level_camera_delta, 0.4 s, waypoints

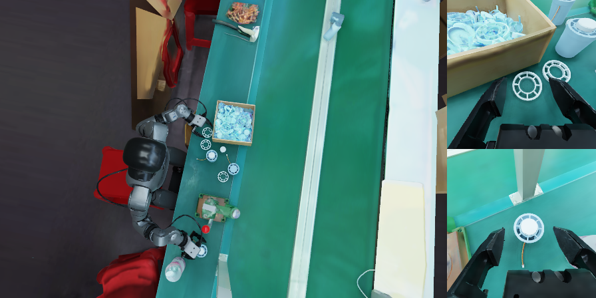R -107 1367 -174, 59 69 -41, -57 0 -82, 80. L -80 1408 393, 70 57 -43, -52 -1 -86, 67. Camera 1432, 0 98 21, 100 0 0

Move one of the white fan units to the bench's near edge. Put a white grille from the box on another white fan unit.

R509528491500500500500 L499519500500500500499
